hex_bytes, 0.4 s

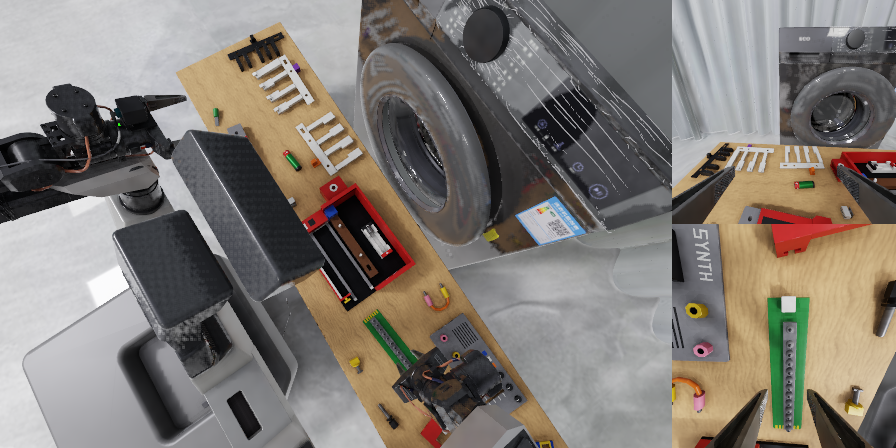R 156 771 -123, -16 96 21, -78 1 -63, 32. L -275 564 342, 76 39 52, 57 0 -82, 89. Camera 1167, 0 97 23, 100 0 0

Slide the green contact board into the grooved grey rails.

7FA8138AC8017FA818A60800800800800800800000
